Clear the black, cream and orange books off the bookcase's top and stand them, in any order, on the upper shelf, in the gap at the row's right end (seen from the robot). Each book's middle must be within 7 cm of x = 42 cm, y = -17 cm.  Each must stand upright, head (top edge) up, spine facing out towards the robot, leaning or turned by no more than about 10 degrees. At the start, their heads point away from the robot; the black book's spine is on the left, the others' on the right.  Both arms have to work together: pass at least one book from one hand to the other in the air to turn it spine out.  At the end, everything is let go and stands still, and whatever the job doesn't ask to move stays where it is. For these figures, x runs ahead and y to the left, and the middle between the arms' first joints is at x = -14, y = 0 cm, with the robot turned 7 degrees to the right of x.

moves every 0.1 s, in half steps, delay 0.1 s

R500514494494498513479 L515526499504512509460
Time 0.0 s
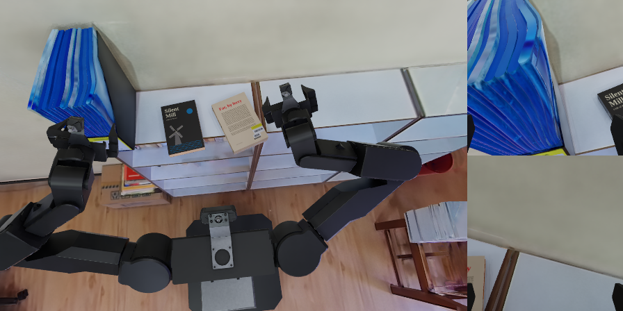C571 R536662360490536593594471521099e611660303 L408647328491536593595531497099e354664246

R501530487489496526479 L530556499505524518460
R501530485488494520489 L519564495496518512466
R504530481490494519500e521518481 L521566494496518512487
R507530480489496528500e524526478 L533566496503526518500
R510524481494498517500 L521568494497518514500
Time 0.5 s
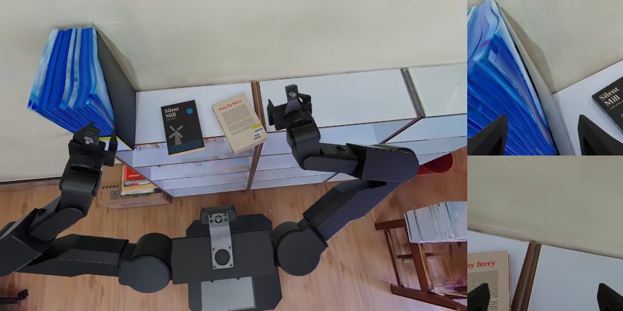C571 R536668358480541589596492525077e612665303 L414654328503529596589543484051e353669242

R504530481491494521500 L519566495497516514500
R500534478487492527500 L531564497503524518500
R508528482491496521500 L522568496494518513500
R508524482493498520500 L519566495497516514500
R503532480489496526500 L531566497503524518500
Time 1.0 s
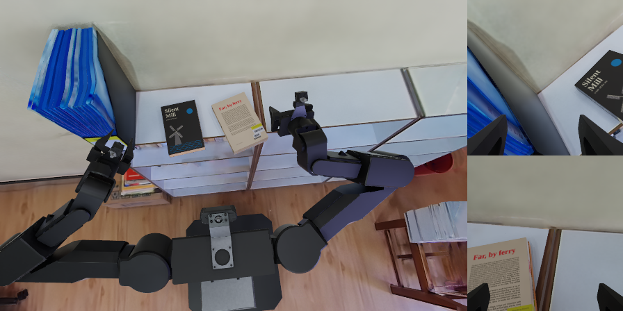C571 R536674355468544584595514528077e616676302 L419667328515528595578555471052e352674237

R504528483491496521500 L523570493494518513500
R506524483491496521500 L521566492496516512500
R505526479489494528500 L530564495503524518500
R506528483491496521500 L522568491494518513500
R506526483493498520500 L521564492495518510500
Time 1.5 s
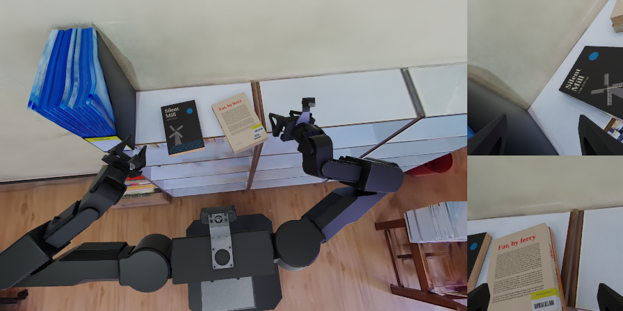C571 R536682351455545577588537529077e618691300 L426681327529528592562568460052e352676236

R505524481491496527500 L529564493502524516500
R502530482491496521500 L521566494494516511500
R500526483491496521500 L523562493496518512500
R494524479491492527500 L531566492503526518500
R496528484491494521500 L525564492494518511500
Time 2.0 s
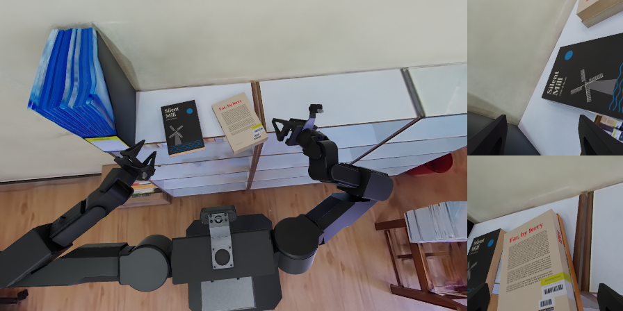C571 R537688348445542573578557526077e619707296 L432692327541528587544578455052e351676237

R496524484493496520500e495556476 L522558496494516511500
R497516482494494524500e494558472 L528554496501522515500
R500528483491496521500 L528562496496520512500
R498526484490494523500 L513540499494510507500
R497524482490494525500 L506518504
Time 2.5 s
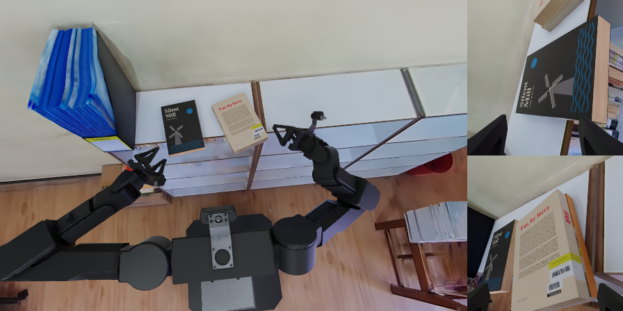C571 R537694345435536567565573523077e616723290 L438704325550532580527582450052e351677241

R499528485490498523500 L500506506
R496514491494498513500 L500506504
R498508490497496510500 L500506504
R500510489497496510500 L498506505
R499516492494498513500 L501506504
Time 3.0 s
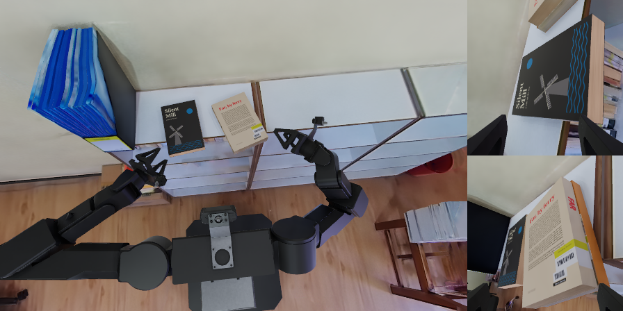C571 R537699343429530563553582520077e612735285 L438705325551533579526582449052e351676242

R499514492492498514500 L501506502
R498512490495498515500e473544487
R499512492496498512500e473540487
R501508497498500507500
R504502500
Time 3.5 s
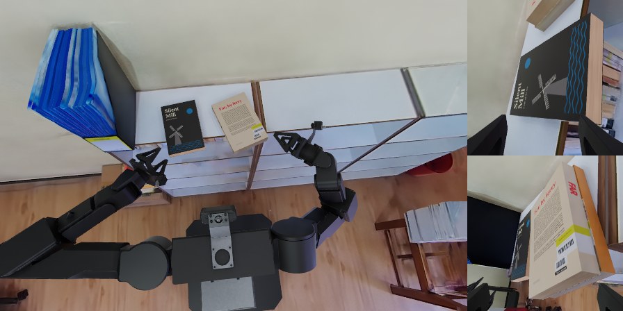C571 R536702341424526560543589517077e607744282 L438706326551534579525582448052e351676243

R505498502
R504498500
R504498500
hold
hold
hold
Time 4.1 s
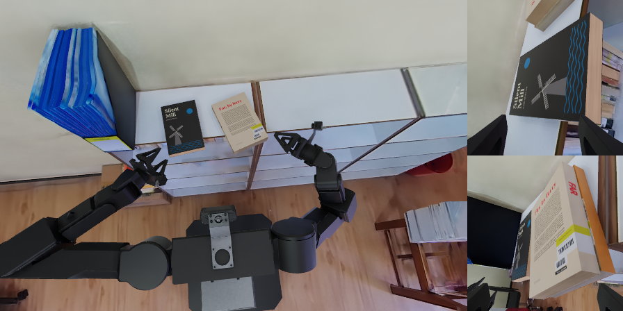C571 R536702341424525560543589517077e606746281 L438706326551534579525582448052e351677243

R500518506494492511500 L500514500515500505500
R497536510487482522500 L500528500528500513500
R501554519475480531500 L508552486522502513500
R500552522474480533500 L516548481525506514500
R504548522478482532500e441558480 L519546482524506512500
R502550521478480532500e439554485 L518546485524506512500
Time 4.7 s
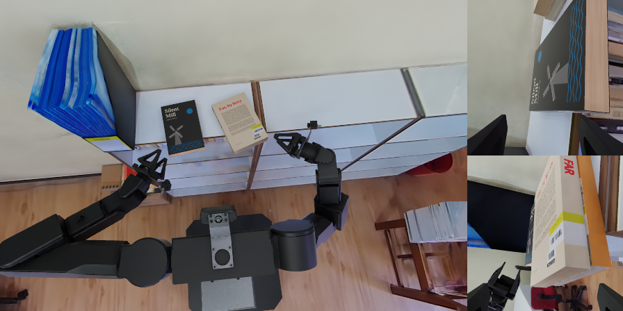C571 R535710342412516544525596513077e599755274 L437712327547517587514595474052e351680248

R497548527478482532500 L512550491523504515500
R496550523477480530500 L500550500525500516500
R470538527483486522500 L510544520522500513500
R440530528485490517500 L519542538517500511500
R421512522495492508500 L532520556511502506500
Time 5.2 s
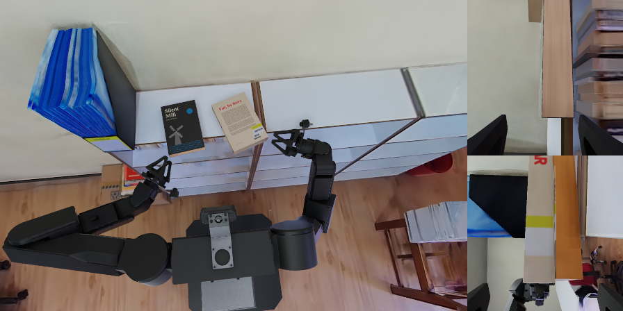C571 R532720346405502531502600502077e588764272 L439722327547502588501600497052e353686260

R421498524 L533510564
R439494515 L536492570e523518566
R454494509e464508529 L539480573508502499500e525514565
R477496507e477506518 L522478547507500497500
R483490500501496504500 L507492519
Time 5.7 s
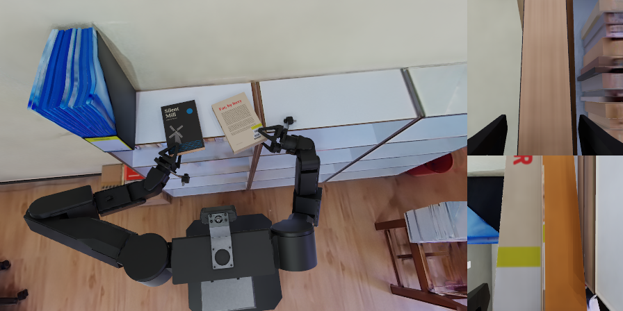C571 R520722351405501530501600500077e580767278 L448724341548500588500600500052e358691277

R491494499 L497490503
R491494499 L495490504
R491494499500496500460 L497490503
R493494498501496502460 L496494501
R494496500501498502460 L496492501
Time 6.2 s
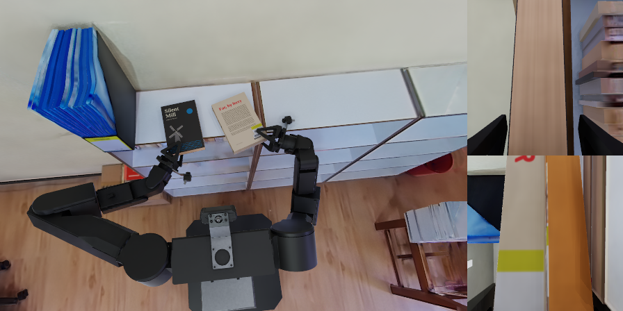C571 R519721351404500530500600500057e579767279 L449725342548501588500600499052e359692280

R496498500500498500460 L496492501
R495498498500498500460 L498492501
R496498500500498500460 L500496500
R488478496500510500490
R479458491500522500490
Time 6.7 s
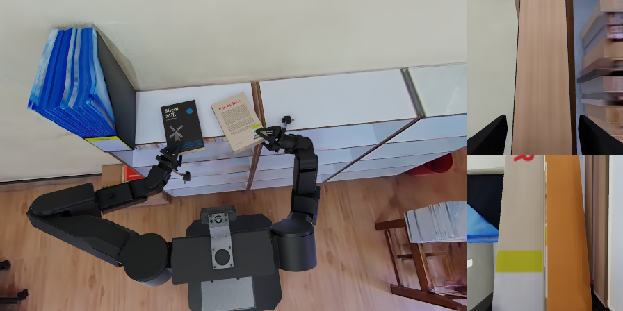C571 R518721351405501530500600499051e577768280 L448724342548500588500600499052e359691279

R472462483504532500490
R472474477511536500490
R471480470511536500490
R466478462511534500490
R464478462511534500490
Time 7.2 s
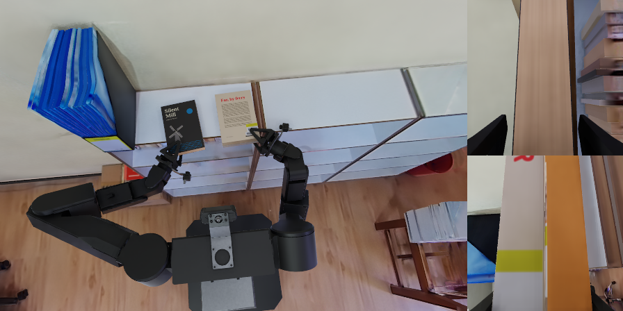C571 R512719351418503557500600494051e565772279 L448724342548500588500600500052e359691279

R467478464509534501490
R469482465509532501490
R473486468509534501490
R478502470509524501490
R483516472507516502490
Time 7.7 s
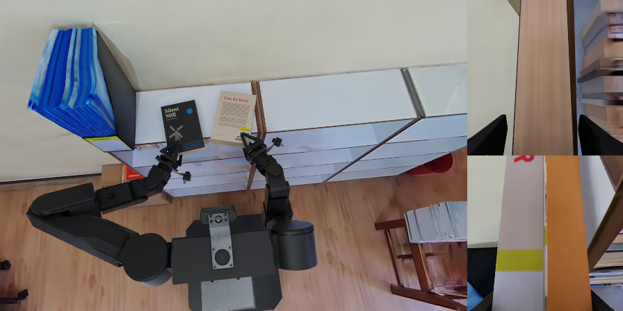C571 R504720347440503580500600496051e550777274 L448724342548500588500600500052e359691279

R495510481504508500490
R500504489
R506498493
R507500495502502499523
R507500495502502499523
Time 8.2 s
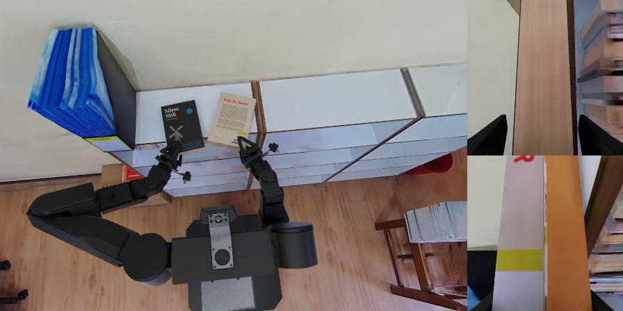C571 R502721345444500583499600499051e547779267 L448724342548500588500600500052e359691279

R507500495500502500521
R505502496
R506502498
R504502499
hold
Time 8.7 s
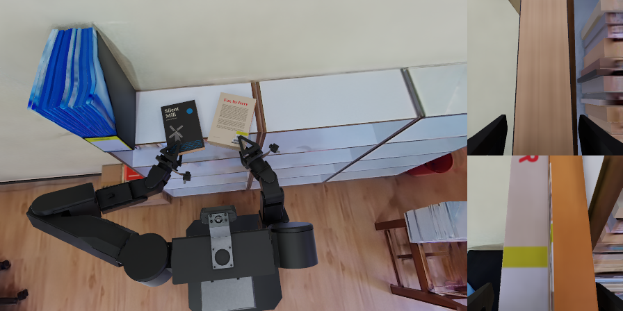C571 R503721344444500583499600500072e547778267 L448724342548500588500600500052e359691279

R504500505500486500500
R505500509500472500500
R519504521500472496500
R520508531498474494500
R517510528497472497500
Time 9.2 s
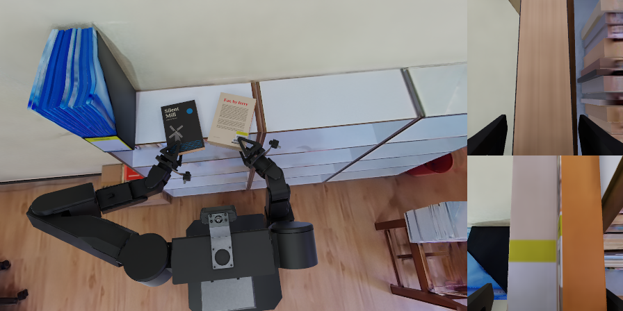C571 R502720343428498570499600501072e553777269 L448724342548500588500600500052e359691279

R517508528497470499500e563480529
R520512529497472497500
R521512533497472497500
R517508528496470500500
R519508531495472498500
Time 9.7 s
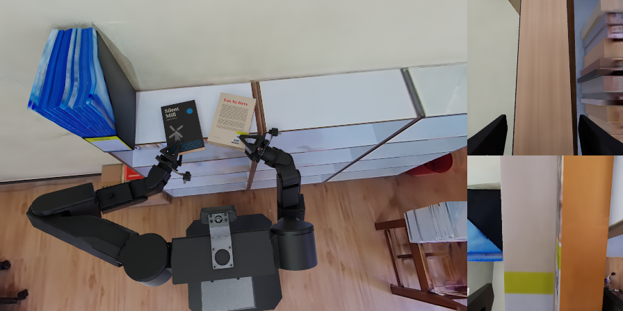C571 R503720344411498545499600501072e566773276 L448724342548500588500600500052e359691279

R520506531497472497500
R518506530497470499500
R514508525496484500500
R508510521493496498500
R503504507
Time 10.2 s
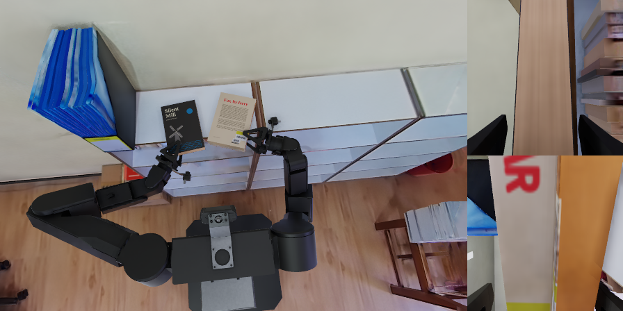C571 R506720348403499525499600501072e574768282 L448724342548500588500600500052e359691279

R502502506
R503502507
R503502507
R503500507
hold
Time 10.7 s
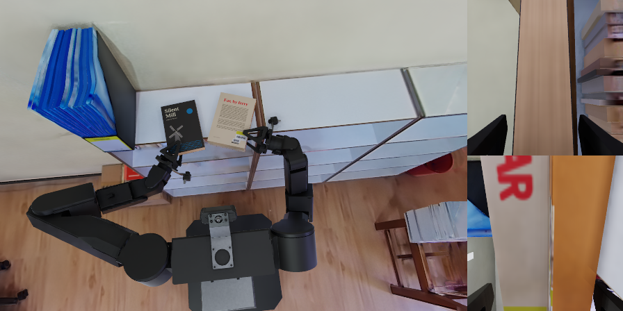C571 R506721349403499525499600500072e575768283 L448724342548500588500600500052e359691279

hold
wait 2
R489502498500498500500 L500496500
R480504497500494500500 L500494500
R482502498 L501494502
R493500503 L500492500
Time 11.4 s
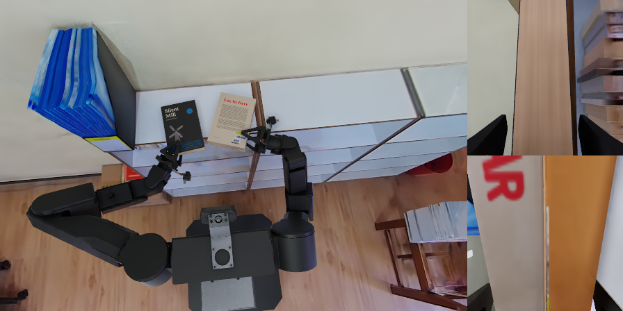C571 R505721348403500523500600499072e575767284 L448724343548501588500600499052e359691279

L500494500
L500494500
R497500499500500500460 L500494500500500500460
R497500499501500502460 L500494500500500500460
R497500499503500501460 L501494497502500499462
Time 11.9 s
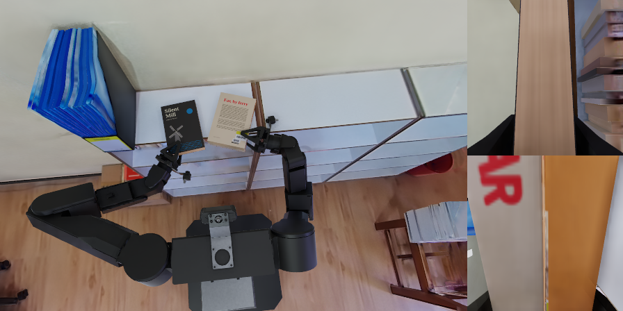C571 R504721349403500522500600499054e575767284 L448724343547501588499600499033e359691279

R497500499500500500460 L501496497502500499475
R497500499500500500460 L501498497500502500475
R497498499503500501460 L501498497500502500475
R497498499
hold
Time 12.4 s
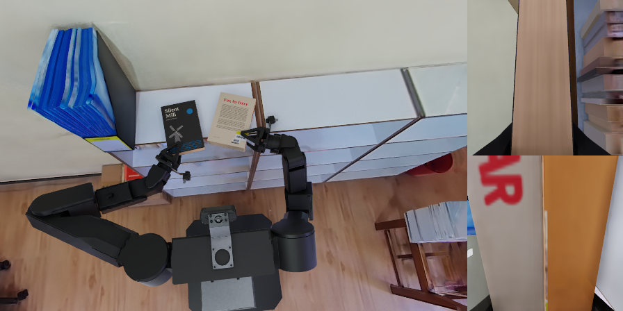C571 R504721349402500522500600499051e575767284 L448724343548501588499600499027e358691279

R503482497 L499482496
R507466497 L497464493
R510450498 L496448491
R513440495e489486538 L496438491
R512450493507500502490e489492528 L502450495507502497490
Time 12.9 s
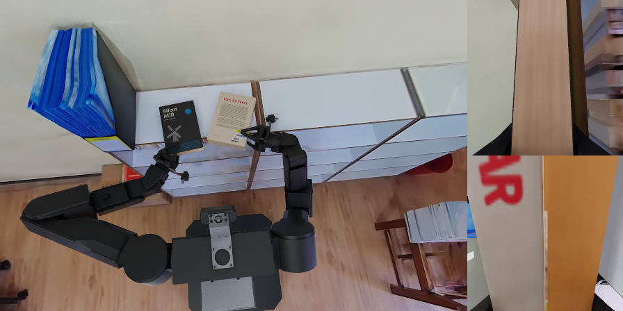C571 R505719349402502521501600494051e574766287 L447720341547504588498600497027e357688276

R509458495512502504490 L501470497506500498490
R504468494512502504490 L503490501
R506468493513502501490 L503488501
R506468493513502501490 L503488501
R506468493513500501490 L503488501
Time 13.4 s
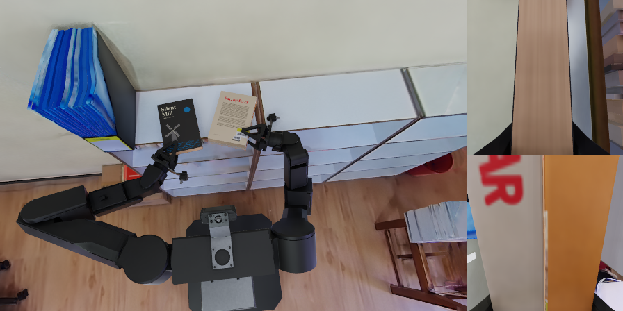C571 R505717349402502521501600493051e573766289 L447717341547503588498600498027e356686274

R505474496510500503490 L503490503
R504488499 L503492501
R502496499 L503496501
hold
hold
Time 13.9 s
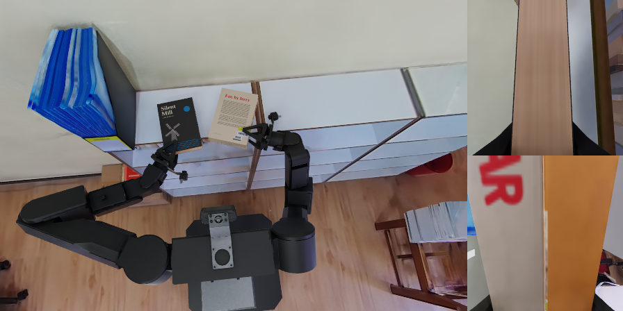C571 R506713349402500522500600498051e573765289 L447715341547502588499600499027e357686275

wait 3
R516500485512508493490 L505486502498500484490
R530500473525518486490 L508472505496498467490
R542508460531522481490 L515472505496500463490
R545514461529522480490 L520480503492500462490
R541512463528522483490 L518484502490500463490
R539508463528522483490 L520480501494502464490
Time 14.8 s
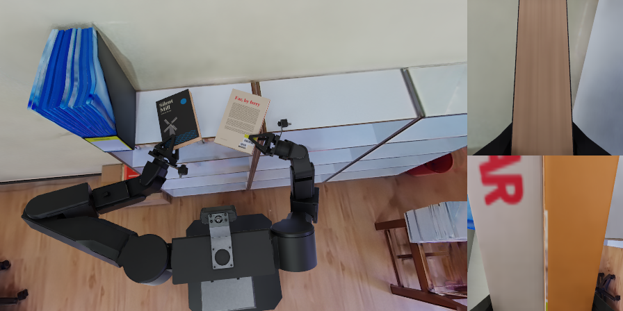C571 R513713342406503535511597521051e580766280 L448706343543490590528596498027e358688278

R541508463528524483490 L520478501494502462490
R542510464529524480490 L522484502492504462490
R539512463527522481490 L523488500493506464490
R538514464527522481490 L522490500492508462490
R533522468527522481490 L523494500490508463490
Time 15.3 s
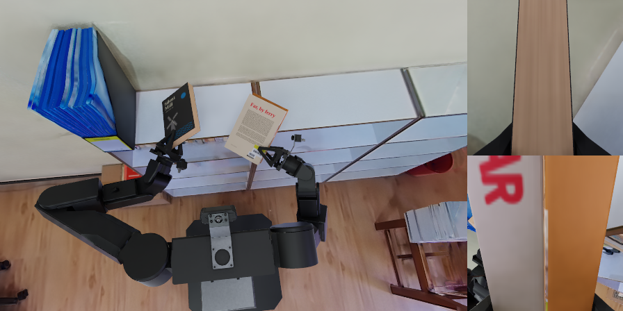C571 R522713333415503553530585543051e586767262 L451699344538480590559580493027e362694286

R529528470524522480490 L524496501491508465490
R521538472522520479490 L528498500492512462490
R518542474522518479490 L525498499493512464490
R508552476520516479490 L525502499493512464490
R505558479520518479490 L525502499493514464490
